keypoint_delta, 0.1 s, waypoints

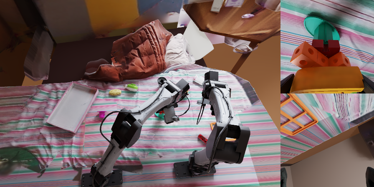R 413 768 388, 71 71 2, 28 -31 91, 93. L 102 828 418, -11 97 24, -95 -3 -31, 71. Camera 943, -2 85 52, 100 2 0

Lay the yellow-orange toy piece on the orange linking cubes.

R501499499497502496499501505 L499497500510501502498498501
